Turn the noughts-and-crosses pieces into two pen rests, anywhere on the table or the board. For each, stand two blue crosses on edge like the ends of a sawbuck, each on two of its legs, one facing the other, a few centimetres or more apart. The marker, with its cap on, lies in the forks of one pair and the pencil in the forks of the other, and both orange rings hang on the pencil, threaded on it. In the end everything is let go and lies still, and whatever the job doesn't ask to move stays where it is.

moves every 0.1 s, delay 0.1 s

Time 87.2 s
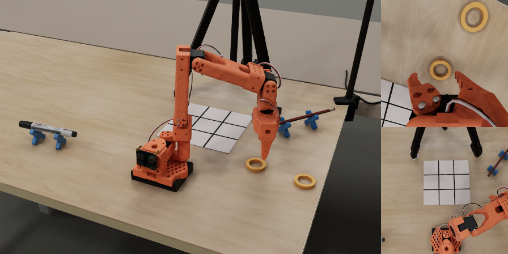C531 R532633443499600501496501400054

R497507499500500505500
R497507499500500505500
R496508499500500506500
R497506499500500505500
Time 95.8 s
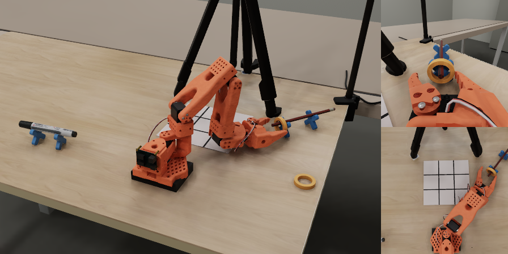C531 R549635474590513541542501409053

R497500495
R491497492499501502500
R487493489498501504500
R488479490499502501500
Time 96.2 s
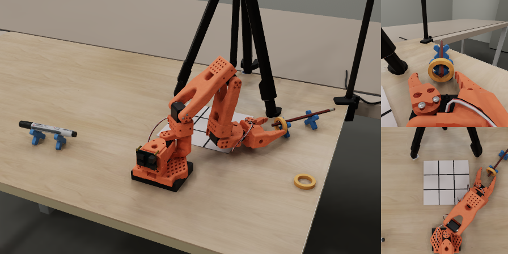C531 R546634472590515541541501409053

R490467492501501498500
R495479494
R498496496
R499503497
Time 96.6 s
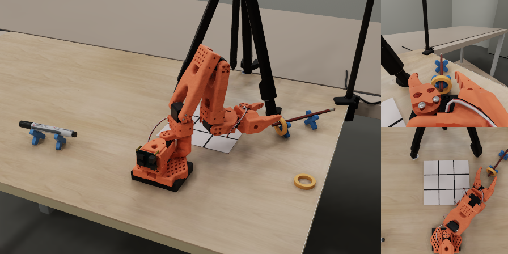C531 R544624471591509541541501409053

R499502497
R499502497
R499502497
R500502498
hold
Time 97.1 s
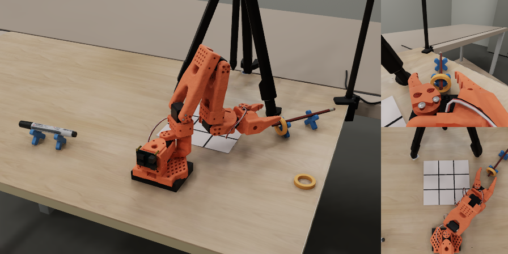C531 R544624471591510541541501409053

hold
hold
R501500497499501502500
R503501495498502504500
R506501491496505508500
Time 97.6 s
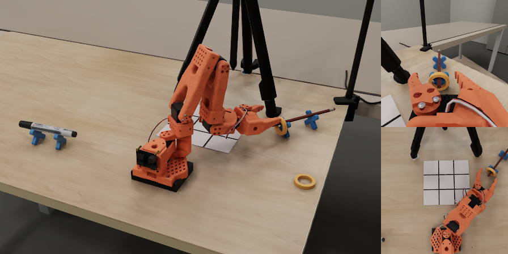C531 R545625470591514539539501408053

R509502487495507512500
R510499484495508513500
R509500483495508514500
R510498483496508512500
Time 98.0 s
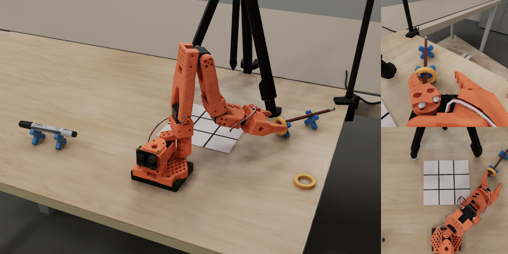C531 R547628463587541527528501404053

R510499483496508513500
R512496483497508513500
R511496483497508512500
R510497482498508512500
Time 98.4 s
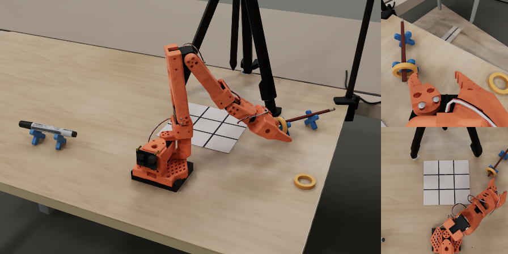C531 R549630455577562514517501401053

R510498482498508514500
R510498481498508514500
R507500481499508514500
R506501481499508515500
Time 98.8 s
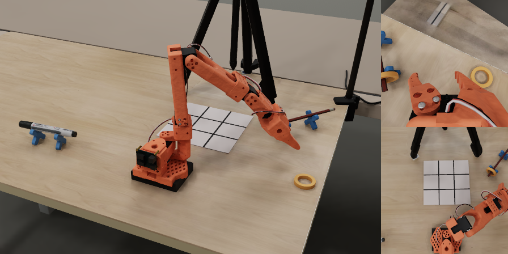C531 R552630447562578503504501400053

R506501481499508515500
R505501480500508515500
R505501480500508515500
R505501480501508515500
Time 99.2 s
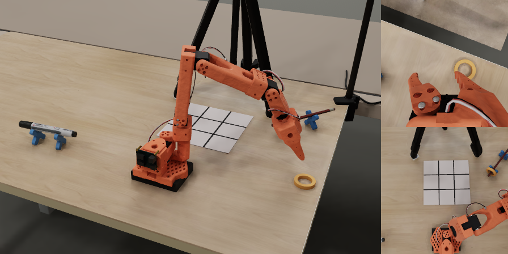C531 R553631439540592498492501400053

R503502480501508515500
R502503481502508514500
R502502483502507512500
R502501487501505509500
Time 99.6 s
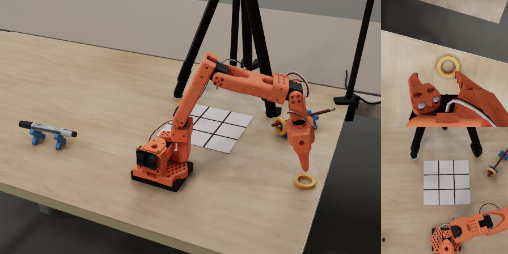C531 R552632431518598497481501402053

R502505493501503506500
R502508496501501505500
R501508497501501505500
R502506497501501504500
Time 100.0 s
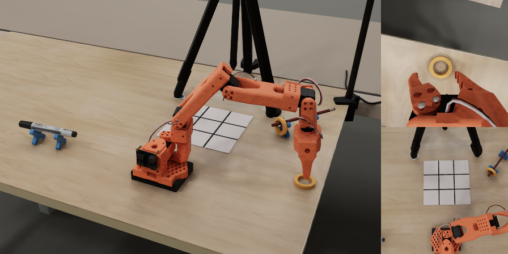C531 R552635429509600499478501403053

R501506498501501505500
R501507498501501505500
R501506498501500503500
R502502499
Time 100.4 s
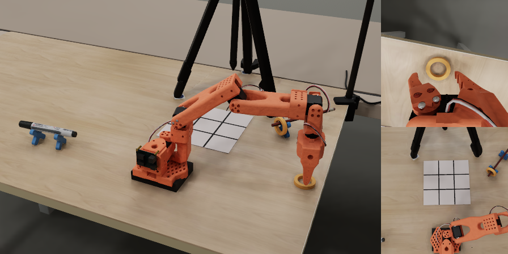C531 R552637428502600500477501403053

hold
hold
hold
hold
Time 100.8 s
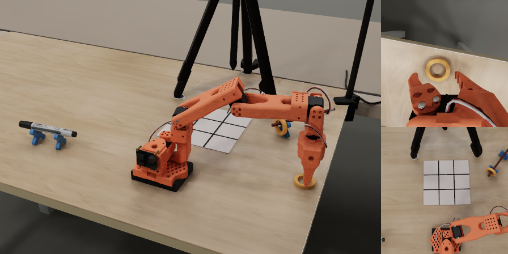C531 R552637428502600500477501403053

R500505500500500501500
R498510500
R498512500500500502500
R498512500501500503500
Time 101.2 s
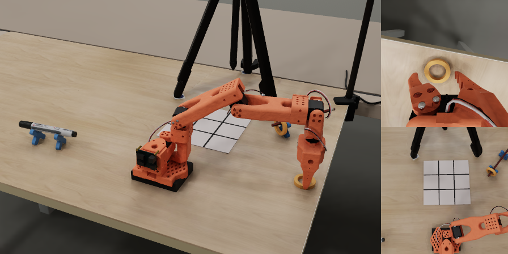C531 R552640428499600501477501403053

R499508503500499501494
R500503505500498500494
R502501506500497500484
R504501506500497499487
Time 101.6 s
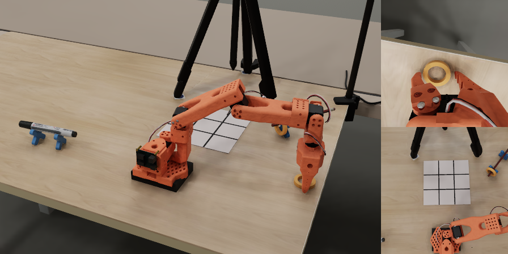C531 R552641428500600501477501403044

R502503505500498499484
R500503504500499500488
R499501504500499501488
R500501503500499501489
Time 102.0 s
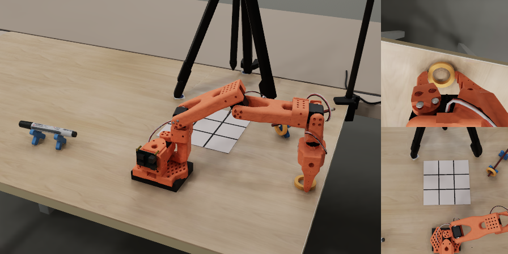C531 R553641428502600500478501403040

R500501503
R499498503
R499492503
R500483502500499498490
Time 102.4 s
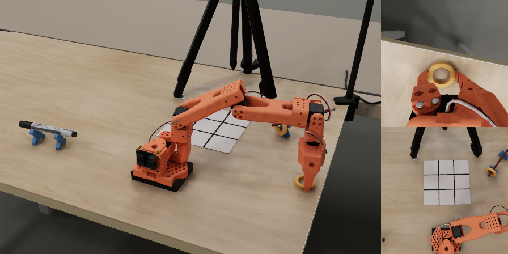C531 R552641429499600501479501402040

R502476500499499495490
R503482500499500496490
R500494500
R500498500
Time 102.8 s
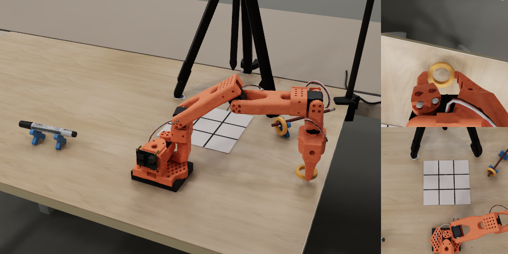C531 R553635429503600500479501402040

R501498500
R501497500
R501498500
R501498500
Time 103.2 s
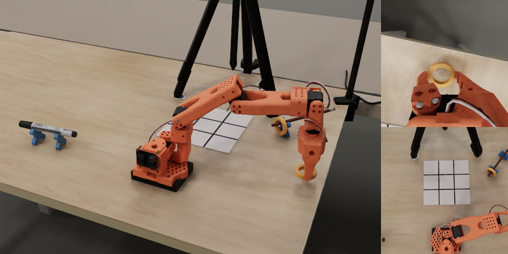C531 R553635429503600500479501402040

R501498500
hold
hold
hold
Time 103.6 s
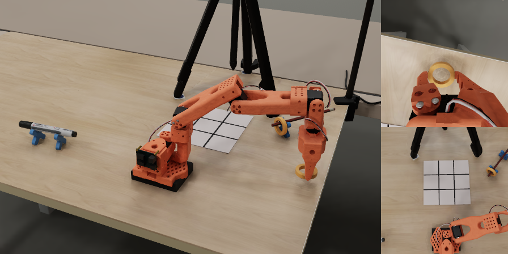C531 R553635429504600500479501402040

hold
hold
R499500504500498498490
R500499507499497495490
R498496513499495490490
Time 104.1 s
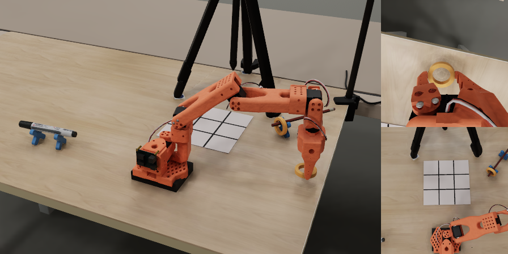C531 R553634431506600500481501402040

R497495518498493486490
R495495522499491484490
R495495522499491483490
R494495522500491484490
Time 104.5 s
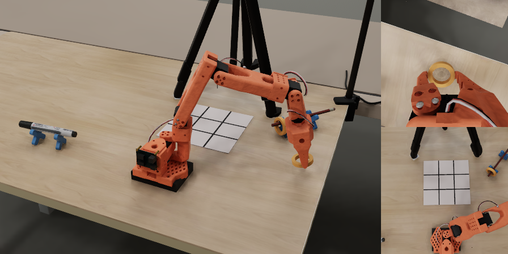C531 R553633439530595499493501400040

R493496521500491484490
R492496520501491483490
R491496520501491483490
R490496520502491484490
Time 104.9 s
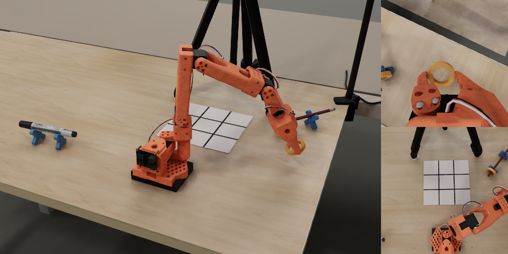C531 R551631448553585504506501400040

R490495520502491484490
R490495519503491484490
R489496518503491484490
R488496518504491484490
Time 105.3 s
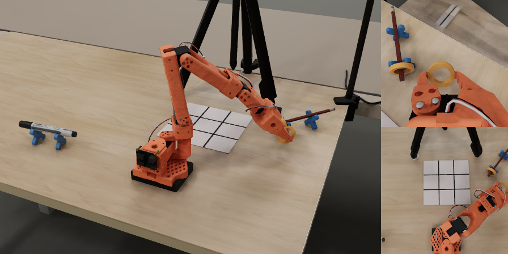C531 R547628457571569515520501402040

R487496518505491483490
R486496517505491484490
R485496516505491485490
R487498515506492485490
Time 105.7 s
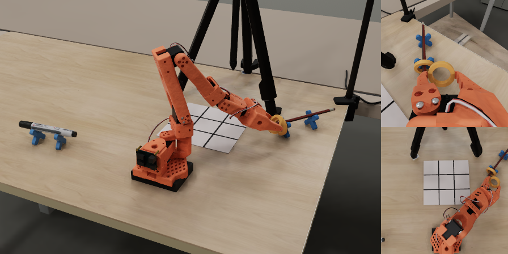C531 R543625465584545530533501406040

R488502513506492486490
R490506506502495494490
R496511502500498499490
R501511502501499497490
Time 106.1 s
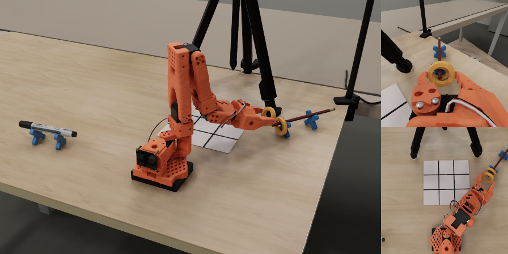C531 R540627469587532539540501408040

R501512502501499497490
R502508502502500497490
R501507501501500497490
R502506501501500497490
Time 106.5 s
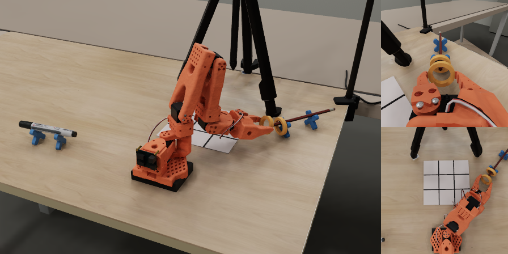C531 R540631469588528539541501409040

R502506502501500497490
R502505502502500496490
R501503501
hold
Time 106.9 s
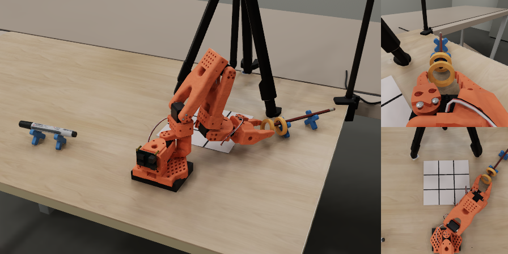C531 R541633470588525540541501409040

hold
hold
hold
hold
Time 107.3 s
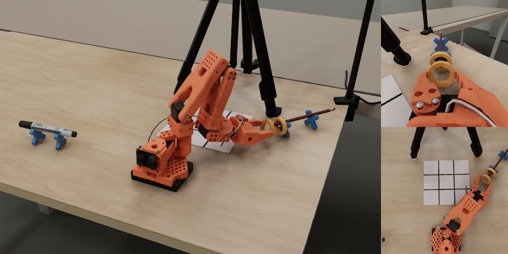C531 R541633470588524540541501409040

hold
hold
R503499501500500499490
R506498503501500497490
R510499505502500495490
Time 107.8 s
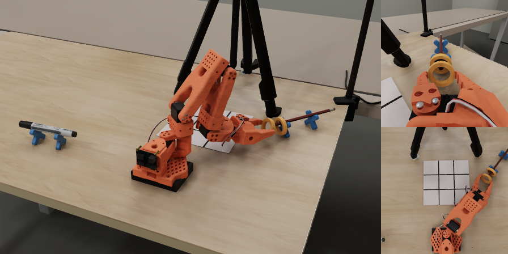C531 R543632471589520541541501409040

R512501506502500494490
R509503505502500496490
R507504504501500497490
R504503502500500499514
